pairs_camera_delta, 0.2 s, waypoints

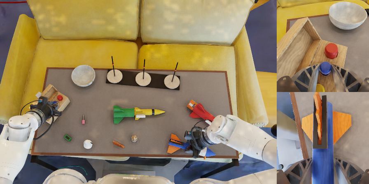R 235 265 1225, -38 43 82, 26 -80 54, 30. L -409 56 1258, 17 -34 93, 97 24 -9, 17. Camera 1459, 2 -41 -91

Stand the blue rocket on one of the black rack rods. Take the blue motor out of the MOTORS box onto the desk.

R: position x=+0 y=-5 z=-10 rotation rx=+0.0 ry=-0.1 rz=+0.0 grip=-30 | L: position x=+0 y=-4 z=-9 rotation rx=+0.0 ry=+0.0 rz=-0.1 grip=-17
